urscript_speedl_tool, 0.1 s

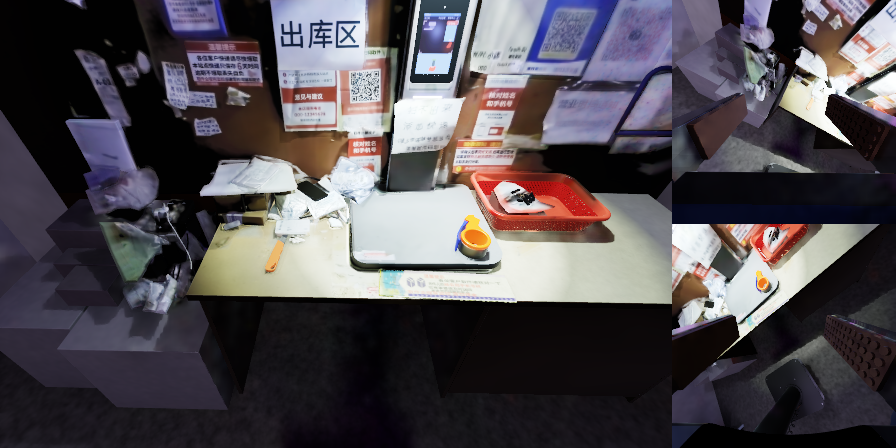R 507 235 235, 0 82 57, 78 35 -51, 75. L -526 246 300, 2 64 77, 87 -39 30, 75. Base. Head 0 39. Camera 775, 0 63 78, 100 0 0

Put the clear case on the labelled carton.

speedl(in_tool([0.000, 0.000, 0.000, 0.00, 0.00, 0.00]), a=5) # right
rq_move(1) # right
speedl(in_tool([0.000, 0.000, 0.000, 0.00, 0.00, 0.00]), a=5) # left
rq_move(0) # left
set_base([0.048, -0.003, 0.00])
set_head([0.00, 0.00])
